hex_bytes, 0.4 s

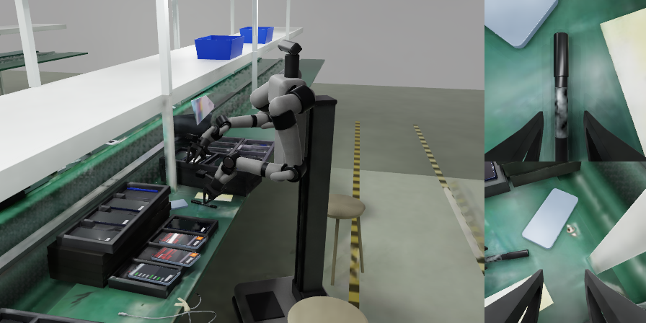R -245 721 1965, -50 65 -56, -77 -4 64, 39. L -157 852 1822, -45 86 24, 47 1 88, 37. Base. Camera 883, 0 34 94, 100 0 0

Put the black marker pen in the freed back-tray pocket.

8008008008008008008F47C98338827F180981C94E800800800
